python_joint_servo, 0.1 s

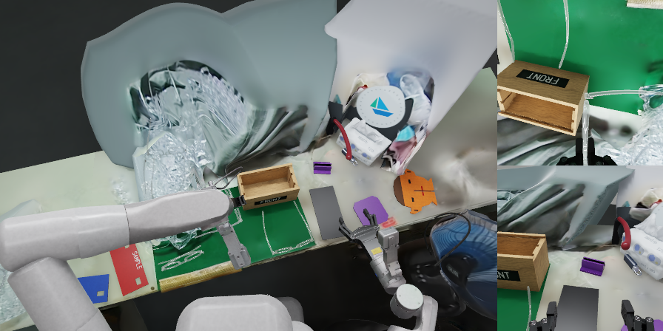R joints -38 9 31 -123 16 12 36, 363 -333 150, 94 25 -25, 26 -96 3, 70. L joints -122 25 118 -111 -9 9 -55, 404 14 210, 33 -18 -92, -24 93 -27, 4. Camera 73 -12 1133, 44 -2 -90, -6 -100 -1
right.servo_j([-0.669, 0.158, 0.535, -2.140, 0.286, 0.213, 0.622])
right.gripper.move(0.070)
left.servo_j([-2.123, 0.440, 2.056, -1.941, -0.163, 0.153, -0.962])
left.gripper.move(0.004)

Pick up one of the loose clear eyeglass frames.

left.servo_j([-2.144, 0.446, 2.073, -1.936, -0.084, 0.055, -0.941])
left.gripper.move(0.000)
